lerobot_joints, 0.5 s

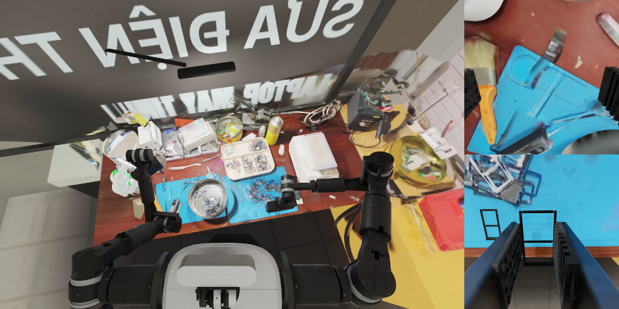R joints -16 64 -16 -108 68 73 78, 310 -265 41, 0 0 -100, 16 -99 0, 21. L joints -114 -104 92 -108 14 131 -38, 485 415 113, 2 -4 -100, 64 -76 4, 80. Camera 72 -38 1249, 43 2 -90, 0 -100 -2
{"right_j1.pos": -16.1, "right_j2.pos": 63.9, "right_j3.pos": -16.3, "right_j4.pos": -107.8, "right_j5.pos": 68.2, "right_j6.pos": 72.9, "right_j7.pos": 77.9, "right_grip.pos": 26, "left_j1.pos": -113.7, "left_j2.pos": -103.9, "left_j3.pos": 91.7, "left_j4.pos": -108.1, "left_j5.pos": 13.5, "left_j6.pos": 130.7, "left_j7.pos": -38.4, "left_grip.pos": 100}

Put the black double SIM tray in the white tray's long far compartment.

{"right_j1.pos": -17.3, "right_j2.pos": 67.6, "right_j3.pos": -10.4, "right_j4.pos": -101.0, "right_j5.pos": 64.2, "right_j6.pos": 73.7, "right_j7.pos": 73.0, "right_grip.pos": 21, "left_j1.pos": -113.9, "left_j2.pos": -103.6, "left_j3.pos": 91.5, "left_j4.pos": -108.0, "left_j5.pos": 13.4, "left_j6.pos": 130.8, "left_j7.pos": -38.3, "left_grip.pos": 100}
